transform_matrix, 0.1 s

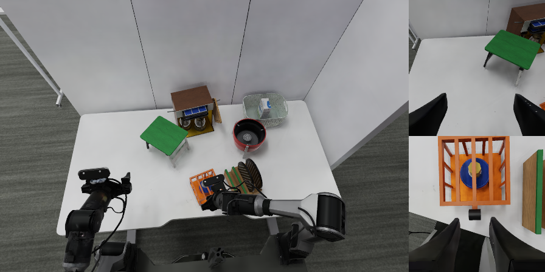R 166 -37 116, 36 16 -92, 33 -94 -4, 34. L 210 294 286, 78 -5 -62, -6 -100 1, 79. Camera -97 25 1035, 51 -4 -86, -6 -100 0
right matrix: 0.875 0.327 0.356 0.166 0.288 -0.944 0.158 -0.037 0.388 -0.036 -0.921 0.116; gripper: 0.034
left matrix: 0.622 -0.058 0.781 0.210 -0.030 -0.998 -0.050 0.294 0.782 0.008 -0.623 0.286; gripper: 0.079

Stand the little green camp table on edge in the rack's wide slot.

right matrix: 0.895 0.267 0.358 0.182 0.169 -0.944 0.282 -0.033 0.413 -0.192 -0.890 0.143
left gripper: 0.080
